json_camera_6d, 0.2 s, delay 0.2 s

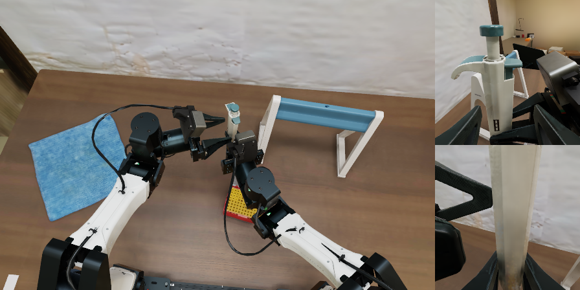R 37 -26 741, -30 -85 43, 95 -26 15, 23. L 14 -36 684, 96 -23 14, 26 87 -41, 53. Camera 918, 2 -45 -89
{"right": {"position": [0.037, -0.026, 0.741], "rotation": [0.014, -0.459, -0.888, 0.954, -0.260, 0.149], "gripper": 0.023}, "left": {"position": [0.014, -0.036, 0.684], "rotation": [0.029, -0.432, -0.902, 0.265, 0.873, -0.409], "gripper": 0.053}}

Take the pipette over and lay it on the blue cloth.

{"right": {"position": [0.037, -0.026, 0.741], "rotation": [0.013, -0.459, -0.888, 0.954, -0.261, 0.149], "gripper": 0.000}, "left": {"position": [0.027, -0.046, 0.689], "rotation": [0.040, -0.427, -0.903, 0.300, 0.867, -0.397], "gripper": 0.052}}
